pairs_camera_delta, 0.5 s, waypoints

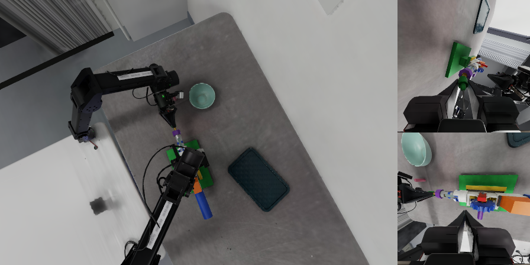R -66 111 752, -9 -14 99, 35 92 16, 0. L -112 -32 844, 33 90 28, 43 12 -90, 19. Camera 936, 0 -11 -99

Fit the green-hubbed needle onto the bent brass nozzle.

R: position x=+0 y=+0 z=+0 rotation rx=+0.0 ry=+0.0 rz=+0.3 | L: position x=+3 y=-1 z=+2 rotation rx=+19.4 ry=+50.4 rz=+15.6 grip=-19
